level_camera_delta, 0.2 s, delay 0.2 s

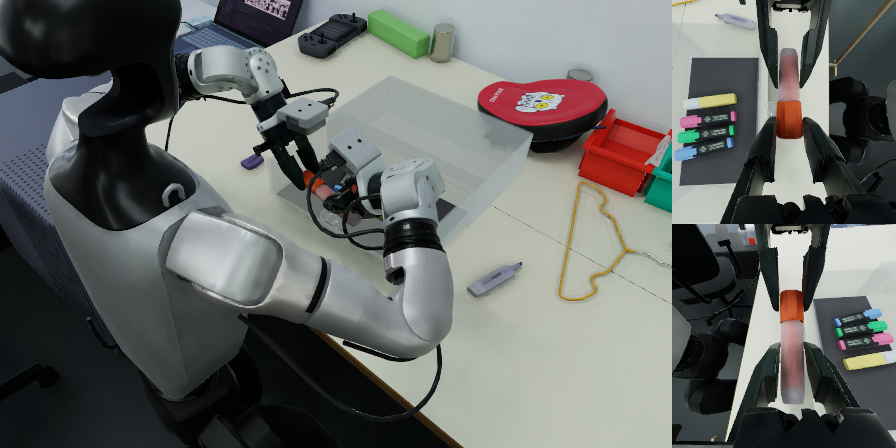R -1 540 602, -59 61 52, 66 1 75, 24. L -41 529 638, 45 79 -41, -65 -2 -76, 26. Camera 667, 0 70 71, 100 0 0

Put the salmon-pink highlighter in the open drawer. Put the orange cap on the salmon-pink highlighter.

R496498502501499502483 L488494509500502500526
